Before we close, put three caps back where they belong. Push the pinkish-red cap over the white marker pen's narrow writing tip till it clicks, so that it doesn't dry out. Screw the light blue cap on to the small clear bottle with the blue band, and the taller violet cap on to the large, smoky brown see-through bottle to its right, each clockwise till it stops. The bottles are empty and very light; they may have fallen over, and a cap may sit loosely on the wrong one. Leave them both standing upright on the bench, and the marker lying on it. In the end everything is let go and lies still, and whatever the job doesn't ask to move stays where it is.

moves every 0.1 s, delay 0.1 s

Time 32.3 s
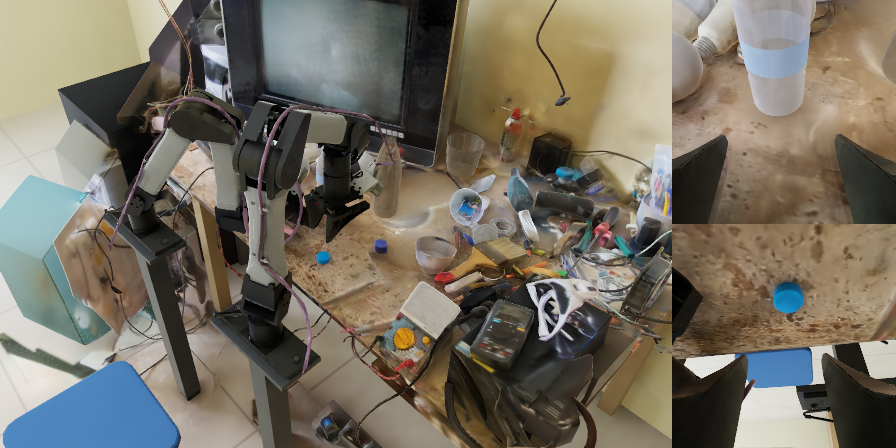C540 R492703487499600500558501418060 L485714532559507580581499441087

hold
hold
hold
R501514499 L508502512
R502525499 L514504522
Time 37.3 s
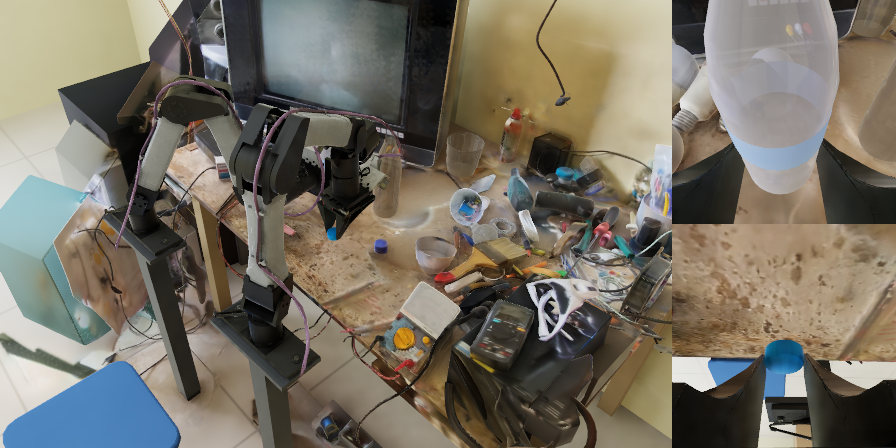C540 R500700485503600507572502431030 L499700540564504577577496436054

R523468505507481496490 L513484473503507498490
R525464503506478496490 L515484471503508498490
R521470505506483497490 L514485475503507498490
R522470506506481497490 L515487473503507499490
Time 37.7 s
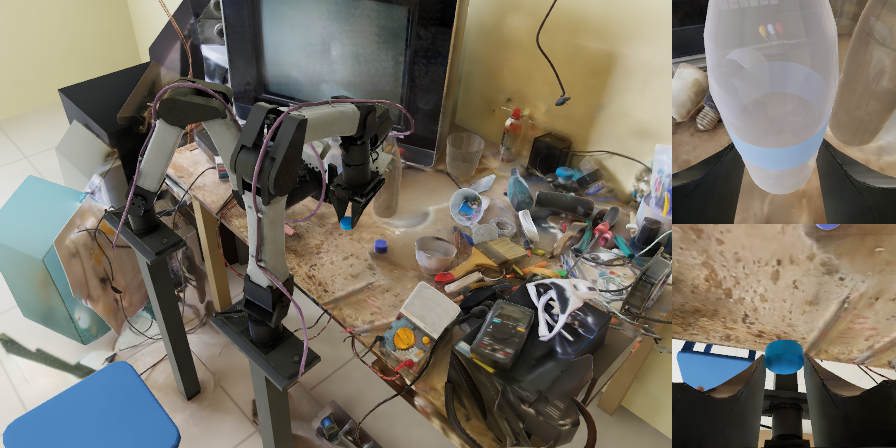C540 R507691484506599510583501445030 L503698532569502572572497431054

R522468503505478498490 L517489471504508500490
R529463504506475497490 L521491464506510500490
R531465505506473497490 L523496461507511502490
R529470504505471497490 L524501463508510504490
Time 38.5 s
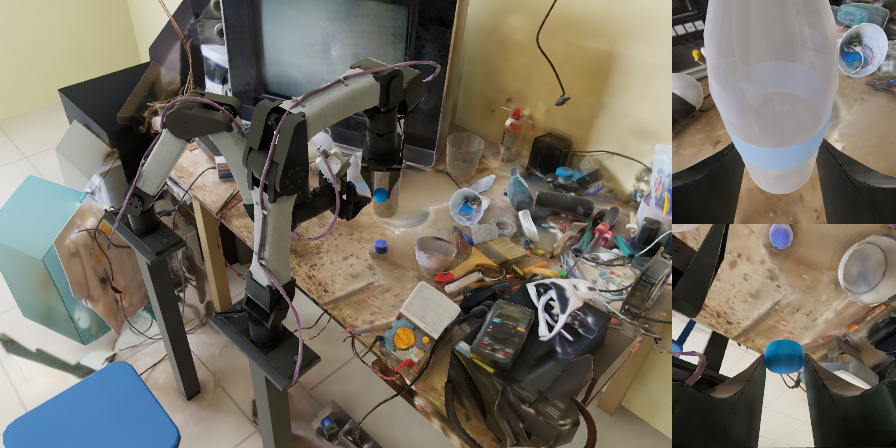C540 R523671482507598519599496487030 L517695514581496559559505419054

R523480504506470496490 L531508470509510502490
R519487505505473497490 L532512470510510503490
R516493508505477498490 L530513472510509502490
R512498509505481499490 L526511475509508502490
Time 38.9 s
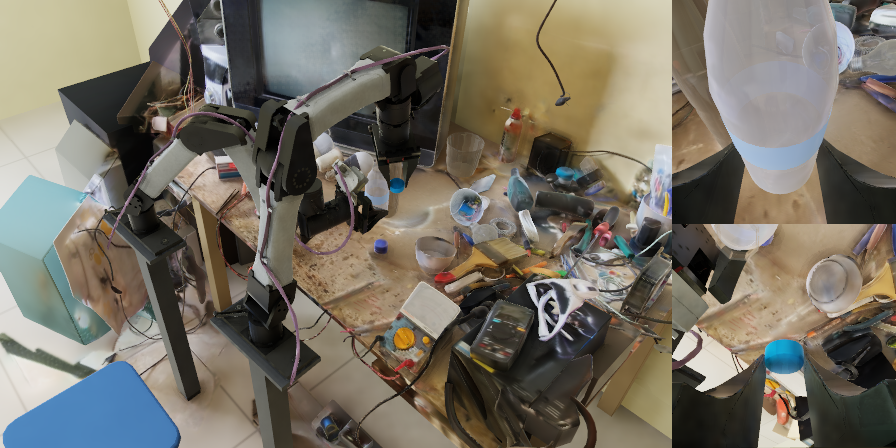C540 R530665481506597524599491513030 L527698506585493552552512416054

R509499508504486500490 L520508479507507502490
R506502508504491501490 L516506481506506501490
R504504508503494501490 L514505483505505501490
R502507508503497502490 L512508483505505502490
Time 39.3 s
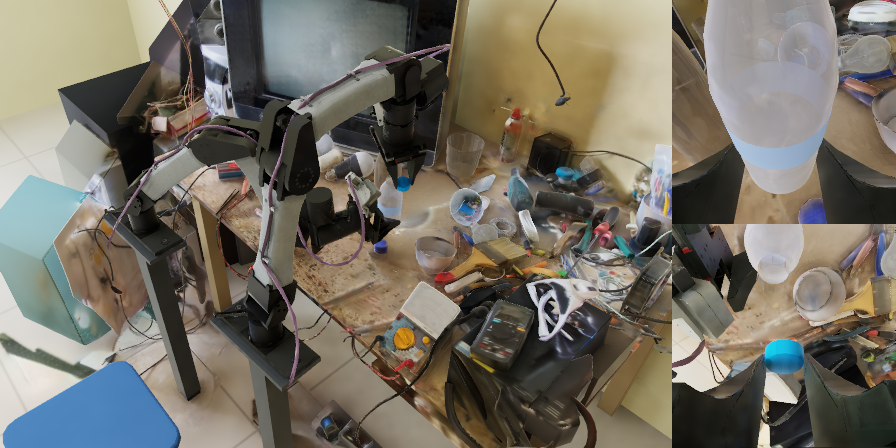C540 R532665481505596526596488526030 L534701502588491547548518414054

R502509508503498502490 L510508485504504502490
R500510506502498503490 L508507486504504502490
R499509505502499504490 L508506486504504502490
R499508506502499503490 L507506486503504502490
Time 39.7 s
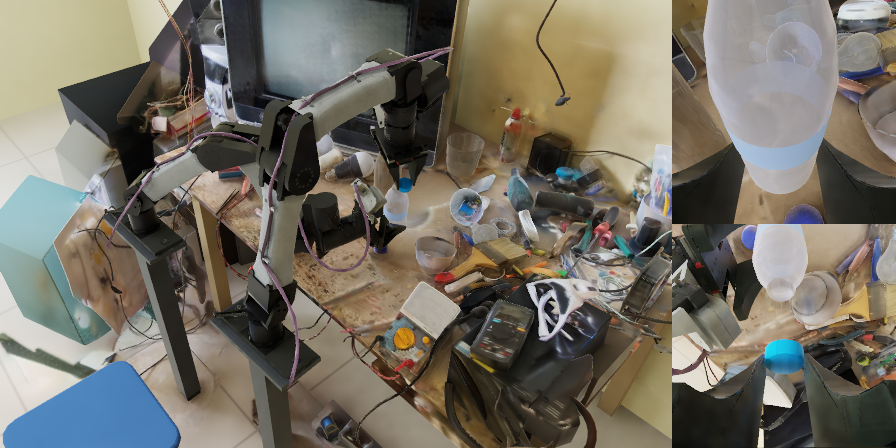C540 R533666482505596527595487527030 L537703500589490544546521413054

R499509506502499503490 L508507486503503502490
R499508506502499503490 L506506487503503501490
R498506505502499503490 L504505489502503501490
R498505505502499503490 L502504490502502501490
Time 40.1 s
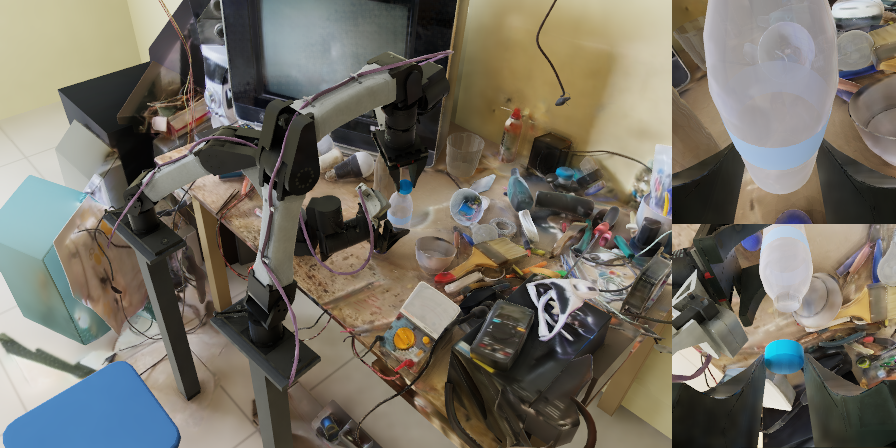C540 R534667482505596527595487528030 L539704499590490543544523413054

R498504505502499503490 L501501491
R498504505502499503490 L501501491
R498504505502499503490 L501502491
R499503505502499503490 L501502493
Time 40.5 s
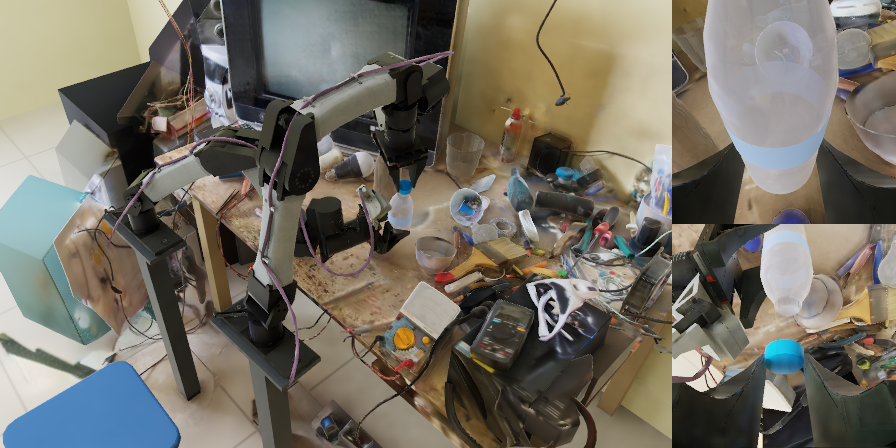C540 R534668483505596527595488528030 L539705498590490542543524413054

R499503503 L500501496
R500503502
R501502501
hold
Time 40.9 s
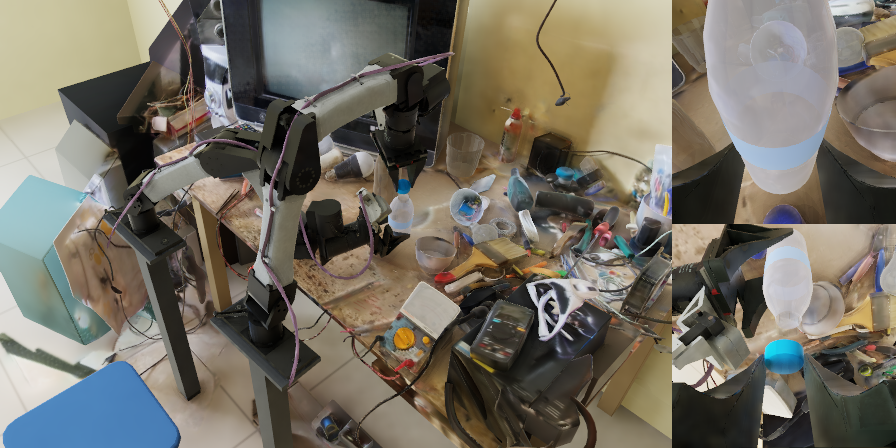C540 R533668484502596529595489529030 L539705496590490542543525413054

hold
hold
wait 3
R501500502500496497490
R501502504500491495490
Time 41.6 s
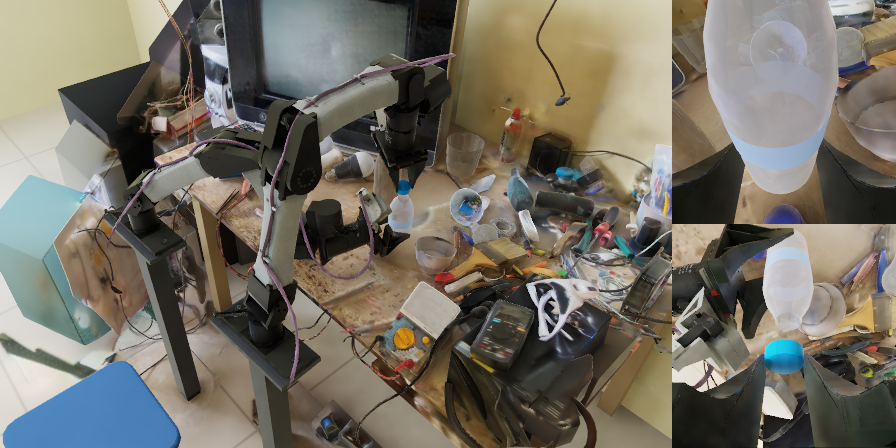C540 R533669484502596529595490529030 L539705496590490542543525413054

R500506504500484493490
R497509502498480493490
R496503500499483494490
R495498501500483493490
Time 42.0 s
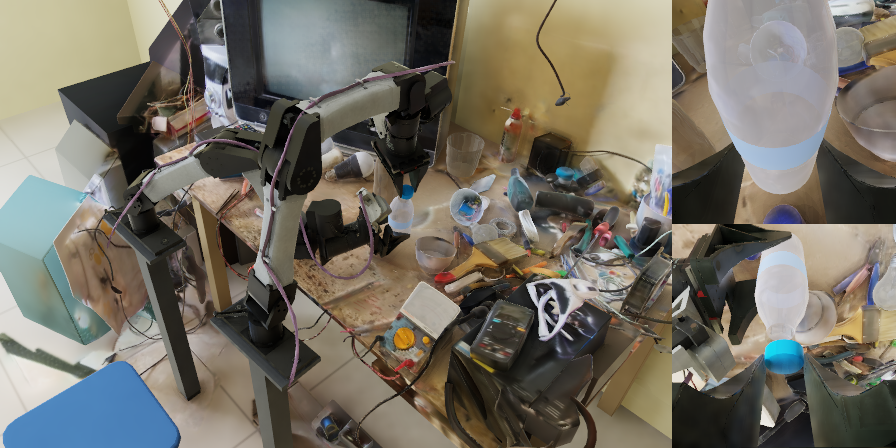C540 R535673485501596528591487540030 L539705496590490541543525413054

R495498502500482492490
R494498502500482492490
R493500503500480491490
R493503503499479491490
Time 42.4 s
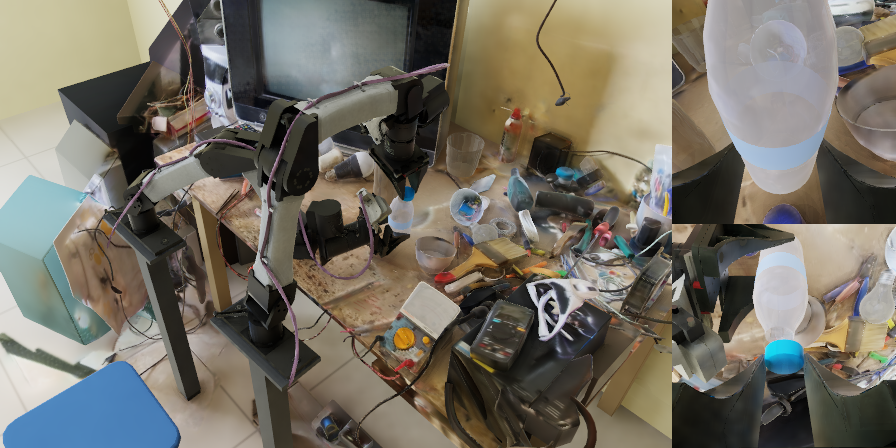C540 R535674485502596529582482554030 L539705496591491541542525413054

R493503503499481493490
R495500503499487495490 L500497500
R496499502499492496490 L500496500
R496499502500495497490 L500496500
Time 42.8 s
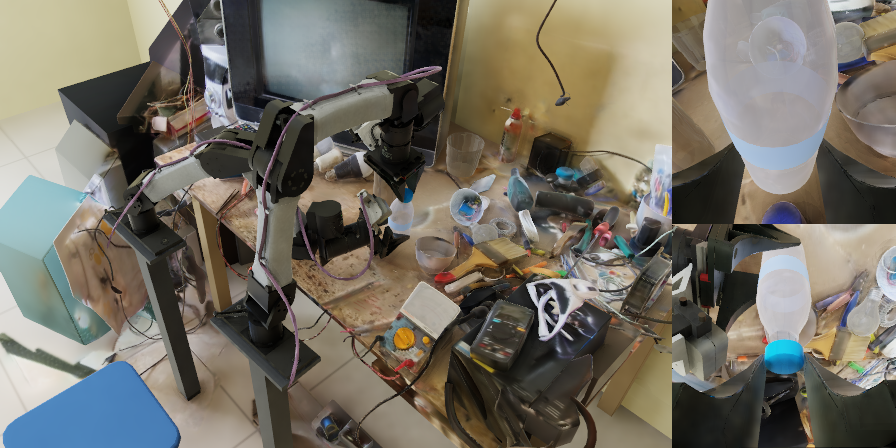C540 R535675485502596529573479565030 L539706496591491541542525413054

R496499502500496497490 L500496500
R496498502500497497490 L500497500
R498497501500498497490 L500497500
R499495500
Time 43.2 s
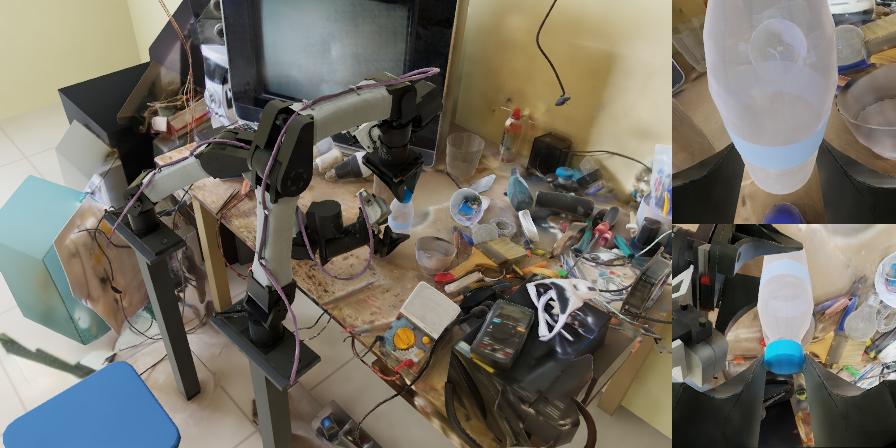C540 R534676486502596529571478567030 L539706496590491542543525413054

R499495500
R499496500
R499496500
R499497500
